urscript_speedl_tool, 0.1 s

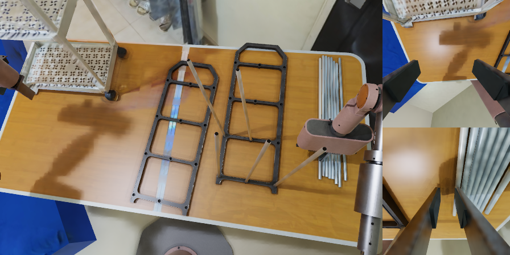R 274 774 185, -2 99 -14, 99 0 -16, 20. L -511 563 320, 0 100 0, 98 0 -21, 78. Camera 797, -10 93 34, 99 10 0

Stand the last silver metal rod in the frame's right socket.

speedl(in_tool([-0.016, -0.016, -0.001, 0.00, 0.00, 0.00]), a=5) # right
rq_move(191) # right
speedl(in_tool([0.000, 0.000, 0.000, 0.00, 0.00, 0.00]), a=5) # left
rq_move(0) # left
